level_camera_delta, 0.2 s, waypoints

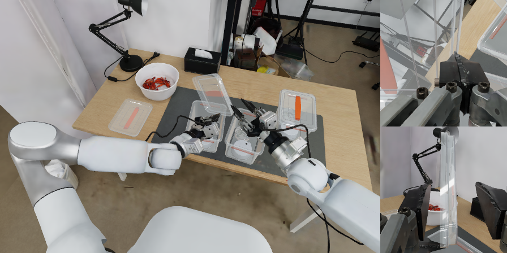R 153 557 487, -55 -5 83, 83 -9 55, 41. L 107 688 549, 62 19 76, 42 74 -53, 2. Camera 924, 0 81 58, 100 1 0

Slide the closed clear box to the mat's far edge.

R468506550498501500499 L500500500501500500498
